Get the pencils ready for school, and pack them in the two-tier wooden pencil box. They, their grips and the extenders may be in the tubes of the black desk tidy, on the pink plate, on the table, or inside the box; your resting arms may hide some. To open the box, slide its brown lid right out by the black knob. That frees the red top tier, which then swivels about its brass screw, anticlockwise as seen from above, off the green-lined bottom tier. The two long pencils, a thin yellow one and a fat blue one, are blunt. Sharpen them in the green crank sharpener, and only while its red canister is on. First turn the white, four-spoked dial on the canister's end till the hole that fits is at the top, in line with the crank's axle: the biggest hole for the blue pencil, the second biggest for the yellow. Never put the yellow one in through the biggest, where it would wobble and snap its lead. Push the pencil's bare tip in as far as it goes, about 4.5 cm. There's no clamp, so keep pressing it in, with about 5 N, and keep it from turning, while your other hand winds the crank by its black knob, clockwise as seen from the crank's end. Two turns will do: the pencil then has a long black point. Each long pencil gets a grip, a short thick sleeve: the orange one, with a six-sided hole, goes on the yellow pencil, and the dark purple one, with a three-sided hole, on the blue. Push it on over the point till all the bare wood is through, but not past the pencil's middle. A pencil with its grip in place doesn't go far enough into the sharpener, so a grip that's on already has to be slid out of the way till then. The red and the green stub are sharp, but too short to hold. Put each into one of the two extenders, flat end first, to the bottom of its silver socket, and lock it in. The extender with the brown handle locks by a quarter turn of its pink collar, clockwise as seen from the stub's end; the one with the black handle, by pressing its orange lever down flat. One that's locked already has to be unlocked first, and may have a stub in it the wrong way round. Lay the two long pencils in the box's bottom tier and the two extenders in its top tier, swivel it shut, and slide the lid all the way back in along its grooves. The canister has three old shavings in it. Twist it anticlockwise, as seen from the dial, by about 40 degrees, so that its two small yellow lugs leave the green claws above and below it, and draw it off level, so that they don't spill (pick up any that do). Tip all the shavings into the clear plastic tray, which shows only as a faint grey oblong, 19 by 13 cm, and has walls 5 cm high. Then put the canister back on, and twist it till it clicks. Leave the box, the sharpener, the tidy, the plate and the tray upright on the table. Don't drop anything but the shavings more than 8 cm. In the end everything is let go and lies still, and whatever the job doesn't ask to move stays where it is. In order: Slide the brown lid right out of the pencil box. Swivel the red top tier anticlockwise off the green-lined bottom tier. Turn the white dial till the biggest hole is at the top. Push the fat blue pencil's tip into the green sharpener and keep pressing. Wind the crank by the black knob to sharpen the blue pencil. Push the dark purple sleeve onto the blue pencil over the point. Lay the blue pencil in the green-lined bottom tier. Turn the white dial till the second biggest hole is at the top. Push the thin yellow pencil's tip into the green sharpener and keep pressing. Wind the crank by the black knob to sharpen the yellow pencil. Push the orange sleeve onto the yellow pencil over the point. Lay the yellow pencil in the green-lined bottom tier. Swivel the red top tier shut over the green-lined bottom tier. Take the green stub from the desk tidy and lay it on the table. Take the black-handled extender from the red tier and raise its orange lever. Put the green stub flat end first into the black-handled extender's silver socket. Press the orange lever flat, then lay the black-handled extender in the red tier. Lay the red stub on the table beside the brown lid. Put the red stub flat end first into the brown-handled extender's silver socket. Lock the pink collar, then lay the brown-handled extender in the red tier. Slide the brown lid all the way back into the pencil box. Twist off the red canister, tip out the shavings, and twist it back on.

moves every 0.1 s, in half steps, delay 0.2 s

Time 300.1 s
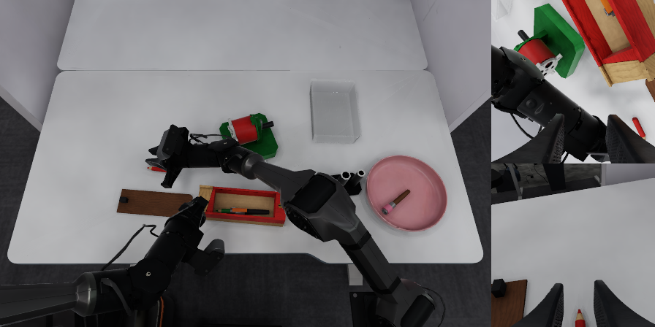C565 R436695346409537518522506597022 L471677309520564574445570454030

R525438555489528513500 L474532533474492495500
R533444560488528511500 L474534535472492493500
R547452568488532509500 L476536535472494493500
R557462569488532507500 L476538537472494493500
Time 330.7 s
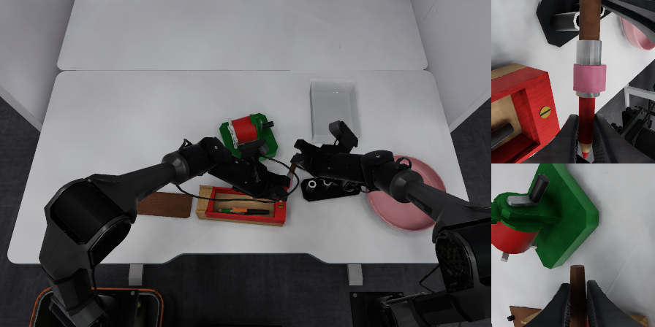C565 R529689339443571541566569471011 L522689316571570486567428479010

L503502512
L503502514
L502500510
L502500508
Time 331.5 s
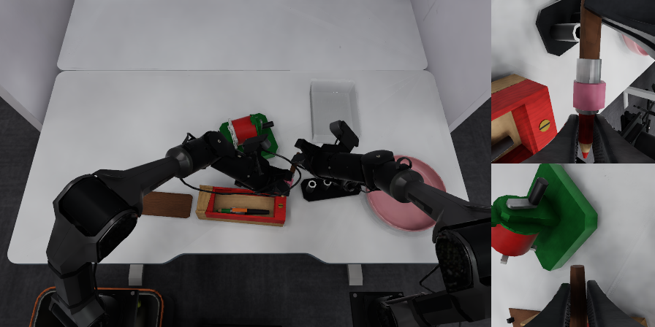C565 R529689339444571542566569470011 L523690319570569485566428480010

R496500498 L498500492
L498500492
L498500494
L500500494
L500500494
L500500496
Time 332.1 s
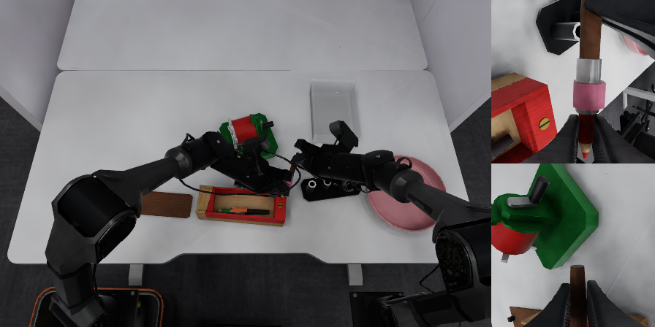C565 R529689339443571541566569470011 L522689319571569485566428480010

hold
hold
hold
hold
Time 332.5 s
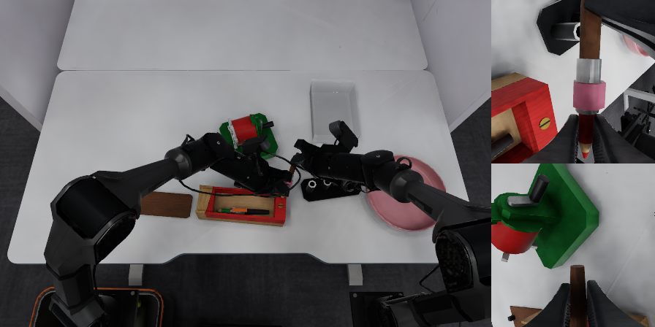C565 R529689339443571541566569470011 L522689318570570486567428480010

hold
L500500498502502500529
L500500498502502500529
L500500496500502500520
L504496494
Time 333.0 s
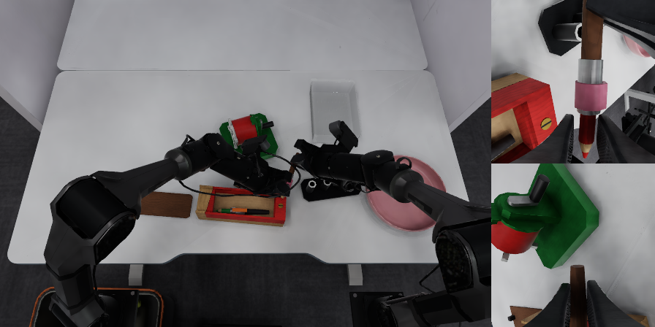C565 R529689339443571541566569470011 L522690319570571488568429480034

L504494494
L502494496
L502496496
R504502502496504500490 L502494500500498498500
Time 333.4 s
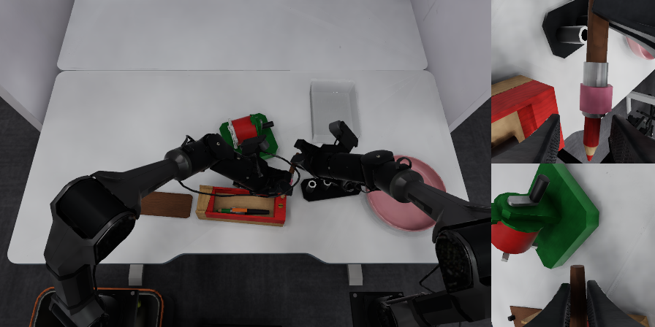C565 R529689339443571541566569470011 L522690319570570487568429480037

R504502502492506500490 L500492506502496496500
R508504504482514503490 L499486512502488492500
R510506506474518505490 L497482518502482490500
R510508506466522508490 L495480524502474490500
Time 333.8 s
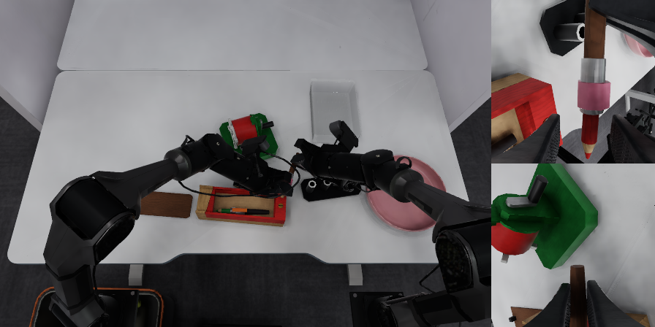C565 R529689339444572540564569466011 L522689319571569487567428480037

R508508502462524508490 L495478528502472490500
R510508500460526508490 L497480530500470492500
R510508500460526508490 L499480530500470492500
R510508498460526508490 L499482530498468496500
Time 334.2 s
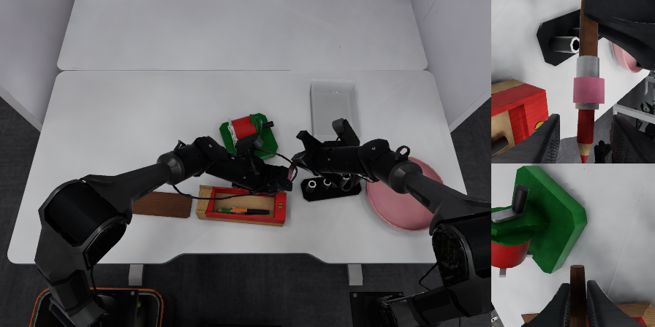C565 R530690340446577533556563446011 L521686322576565497565425489037

R508506496460526508490 L499484530498466498500
R506504494460526508490 L501486530496466500500
R506504492458526508490 L505488528496466502500
R506504490460526508490 L507492526496468504500
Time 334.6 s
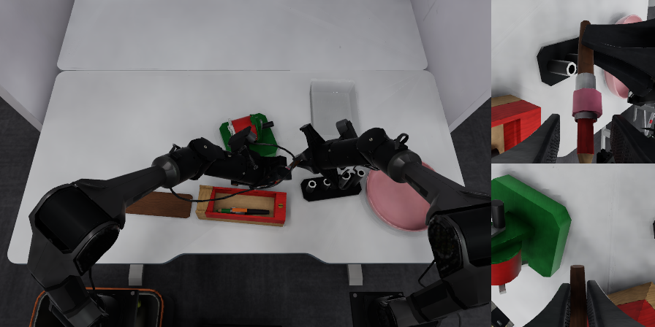C565 R530691340446581524545551427011 L521683327576564510565424499037

R506502490466522508490 L507492524498470506500
R504502492472518505490 L507490522500476504500
R502500494474518505490 L507488522502478506500
R502500492472518505490 L509488522502478506500
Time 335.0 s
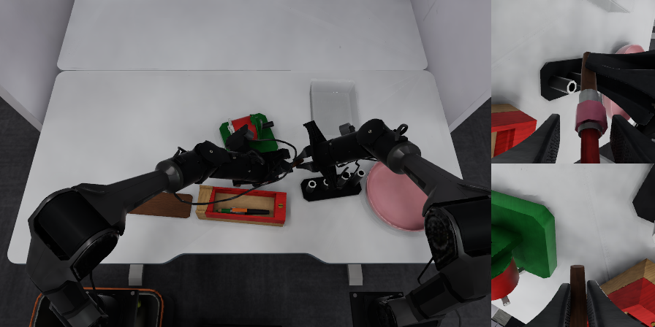C565 R531691339445582515533538414011 L522683330571567520566426512037

R504500492476516505490 L509490520502480506500
R504500494480512503490 L507490518502484506500
R504500496484510503490 L507492514502486504500
R504500498488508503490 L505494512502490502500
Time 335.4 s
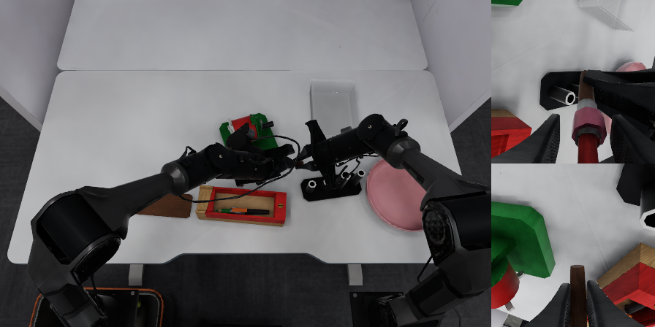C565 R530691338444582509525528407011 L522682332566570526568429518037

R504500498492506500490 L504494508502494500500
R504500498 L506494506504496500492
L506494506504496498492
L506494506504498498485
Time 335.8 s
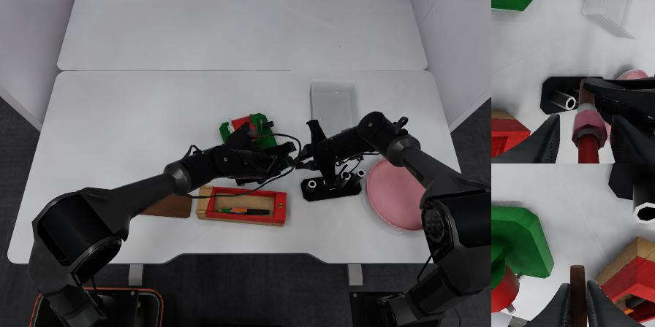C565 R530691338444583508523524406011 L522682333564572528569430520034

L504496506502498498485
L504496504502498498485
L504496502502500500487
L502498502502500500492
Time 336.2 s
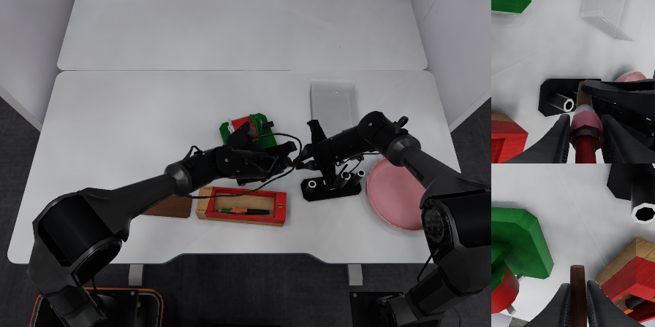C565 R531690338444583507523524405011 L523682333564571529568430521022

L502498502500500500492
L502498502500500500492
hold
hold
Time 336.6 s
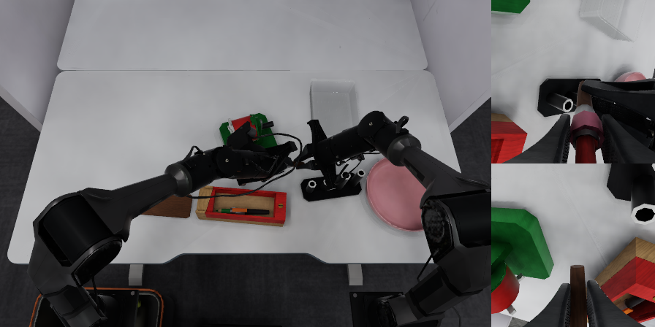C565 R531690338444583507522524405011 L523682333564571529568430520022

hold
L500500500512512505490
L500498500525524511490
L500500502545546520490
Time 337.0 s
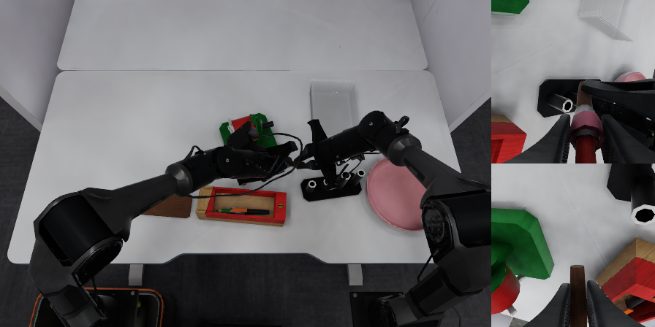C565 R531690338444583507522523405011 L523682334564571529569430519022

L500500500561562527490
L500498500570570533490
L498498500572572533490
L498496500572574533490
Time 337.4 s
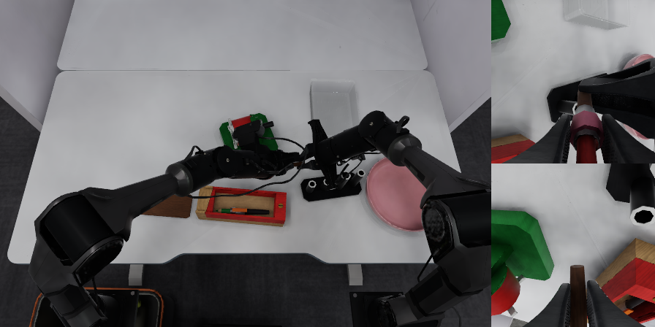C565 R531691338445583507522523405011 L523682334564571530577440477022

L498496500574576535490
L500496500574574533490
L500496498574574533490
L500496498574576533490
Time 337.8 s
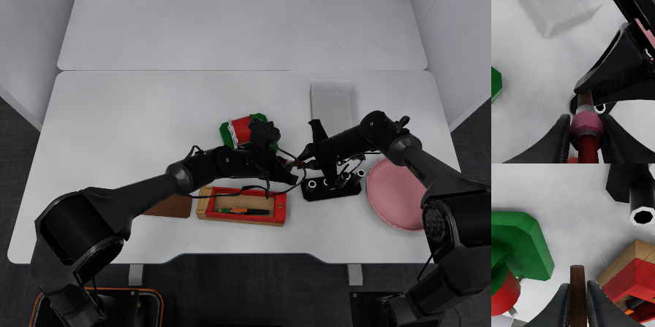C565 R531691338445583507521523405011 L523682334564571531564474428022

L500496498572574533490
L500496498572574533490
L502494496570574533490
L502496494564568531490
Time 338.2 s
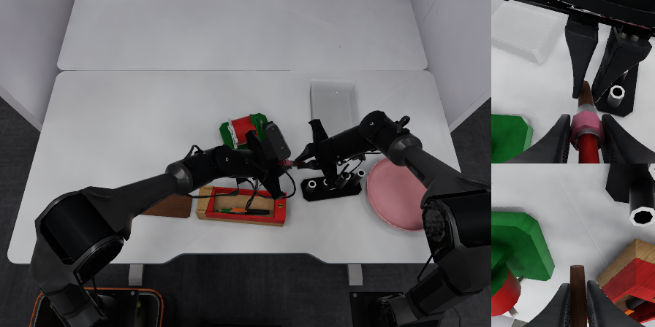C565 R531690338444583508521523405011 L523682335565570532529516406022

L502498494553558525490
L500498492537540518490
R500502496 L500500492525528513490
R500502496 L500500492514520509518
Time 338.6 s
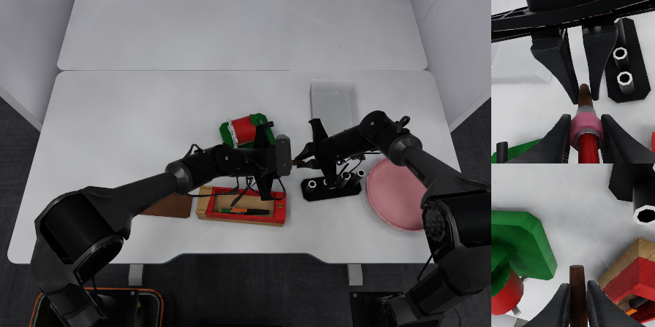C565 R531690338444582508520523405012 L523682335565569532501541409021

R500502496 L500500492512516507518
L500500492506510504511
R504502504 L498504490
R504502506 L498504492
